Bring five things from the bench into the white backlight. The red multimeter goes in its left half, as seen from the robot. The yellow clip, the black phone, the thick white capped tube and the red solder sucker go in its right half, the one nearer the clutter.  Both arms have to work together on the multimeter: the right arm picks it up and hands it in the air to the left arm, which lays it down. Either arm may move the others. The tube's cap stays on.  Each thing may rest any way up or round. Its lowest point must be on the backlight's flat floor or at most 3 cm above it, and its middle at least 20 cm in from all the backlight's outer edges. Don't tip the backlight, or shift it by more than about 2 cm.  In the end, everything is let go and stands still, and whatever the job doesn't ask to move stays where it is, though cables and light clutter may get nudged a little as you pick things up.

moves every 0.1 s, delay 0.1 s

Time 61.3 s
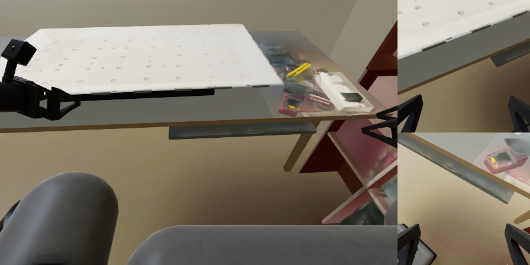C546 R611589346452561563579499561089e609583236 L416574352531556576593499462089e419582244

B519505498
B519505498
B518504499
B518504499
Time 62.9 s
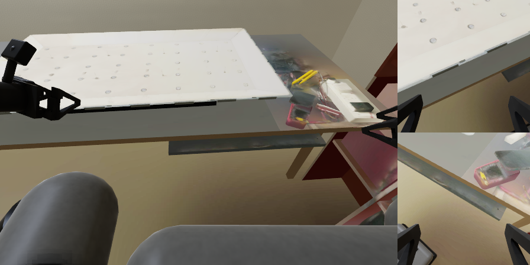C546 R611590345453561563579499561089e608584235 L416575352532556576592499462089e419583244

B519505498
B519505498
B519505498
B519505498
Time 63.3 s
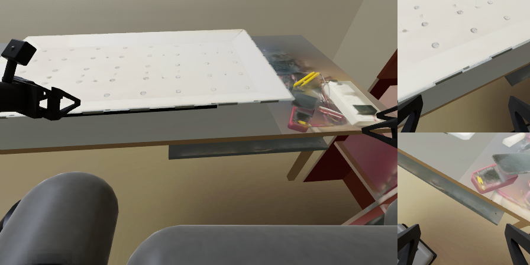C546 R611590345453561564580499560089e607584234 L416575354533556576592499461089e417584245

B519505498
B519505498
B518505498
B518505498
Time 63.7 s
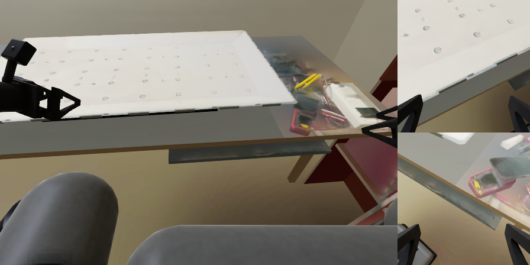C547 R610590349453561563579499561089e607584238 L415575356532556576592499462089e417584247

B518505499
B519505499
B519505498
B519505498
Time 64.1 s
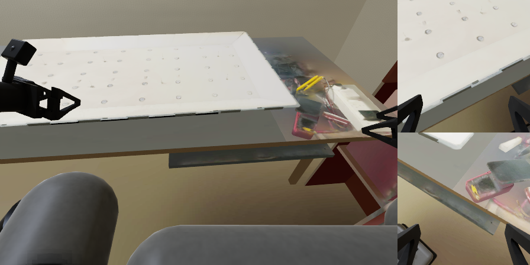C546 R613589344453561563580499561089e610583233 L418574351532556576592499462089e420582243

B519505498
B519505498
B519505498
B519505498
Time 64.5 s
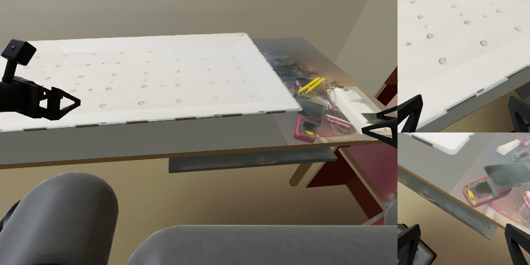C547 R612589344453561563579499561089e610583234 L418574351532556576593499462089e420583242

B519505498
B519505499
B519505499
B519505498
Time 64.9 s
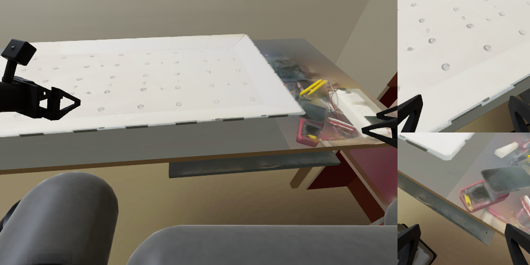C546 R615588349453561563580499560089e611582238 L420573356532556576592499461089e422581248

B519505498
B519504498
B519504498
B518505498
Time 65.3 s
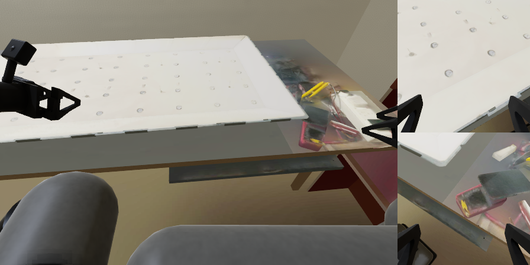C546 R613590346452561563579499561089e610584235 L418575352532556576593499462089e421584243

B518505498
B518505498
B519505498
B519505499
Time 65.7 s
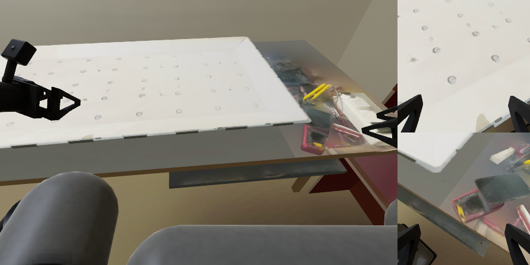C545 R613589345453561563579499561089e610583234 L418574351532556576592499462089e421582243

B519505499
B519505498
B519505498
B519505498
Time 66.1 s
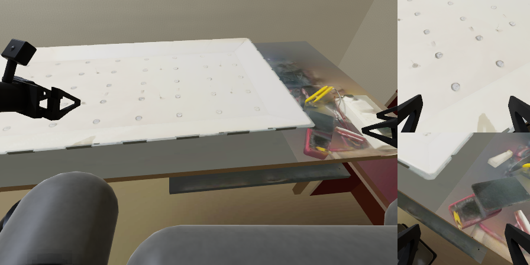C546 R612586344453561564580499560089e608580233 L417571352533556576592499461089e419579244

B519505498
B519505498
B519505498
B519505498
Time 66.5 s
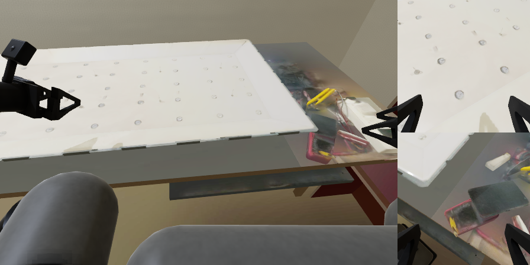C546 R612589350453561564580499560089e608583239 L417574358533556576592499461089e418582250

B519505499
B519505499
B519505498
B519505498
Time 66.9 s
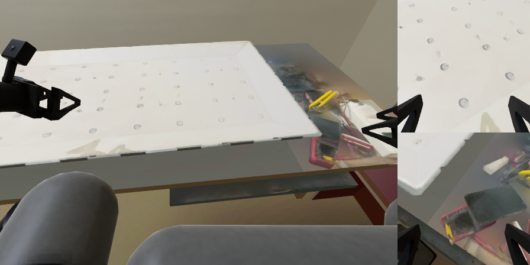C546 R614589345453561563579499561089e611583235 L419574352532556576592499462089e421582243

B519505498
B518505498
B518505498
B518505498
